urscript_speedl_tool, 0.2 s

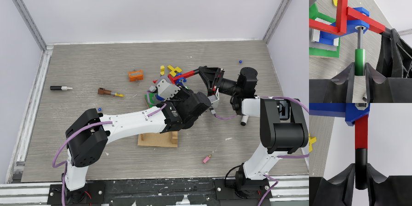R 176 776 601, -91 7 40, -8 -100 -1, 18. L 117 776 503, 2 38 93, 64 -72 28, 16. Camera 959, -1 86 51, 100 1 0

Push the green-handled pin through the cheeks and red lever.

speedl(in_tool([0.000, 0.002, 0.000, 0.00, 0.00, -0.01]), a=5) # right
rq_move(242) # right
speedl(in_tool([0.009, -0.001, 0.014, 0.00, 0.00, 0.00]), a=5) # left
rq_move(255) # left
